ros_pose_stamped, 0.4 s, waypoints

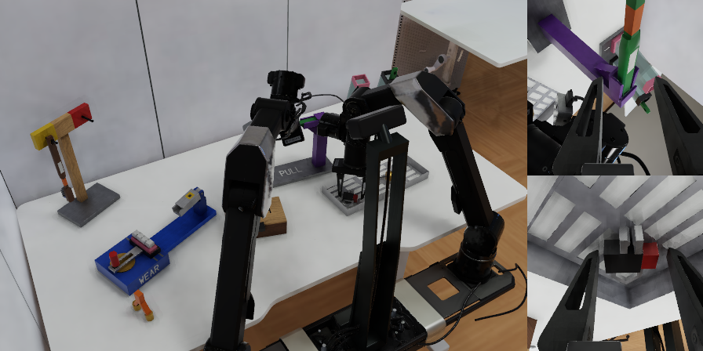R 268 -154 22, -15 12 -98, -68 -73 1, 51. L 404 -59 184, 57 -54 -62, 70 -8 71, 40. Camera -504 504 922, 68 -36 -65, -48 -88 -1
right_pose: {position: {x: 0.2678, y: -0.1539, z: 0.0223}, orientation: {x: -0.927, y: 0.363, z: 0.094, w: 0.030}}
right_gripper: {position: 0.0508}
left_pose: {position: {x: 0.4041, y: -0.0592, z: 0.1841}, orientation: {x: 0.730, y: 0.528, z: 0.079, w: 0.426}}
left_gripper: {position: 0.0398}

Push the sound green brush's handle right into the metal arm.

right_pose: {position: {x: 0.2744, y: -0.1587, z: 0.0606}, orientation: {x: -0.927, y: 0.362, z: 0.090, w: 0.038}}
right_gripper: {position: 0.0515}
left_pose: {position: {x: 0.4304, y: -0.0745, z: 0.1602}, orientation: {x: 0.730, y: 0.530, z: 0.080, w: 0.424}}
left_gripper: {position: 0.0409}
